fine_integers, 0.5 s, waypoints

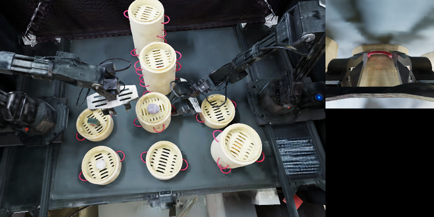R 4 -51 28, -21 76 -62, -96 -27 0, 41. L -32 132 138, 1 -3 -100, -17 99 -3, 32. Camera -290 -3 778, 37 -2 -93, -8 -100 -2
375,-5068,2822,-19394,14679,9437,4108,-3203,13185,13771,-2669,31188,-470,3151

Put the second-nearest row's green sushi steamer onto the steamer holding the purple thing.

376,-5078,2825,-19382,14692,9436,0,-4140,30436,9098,-1541,31415,-1200,3214
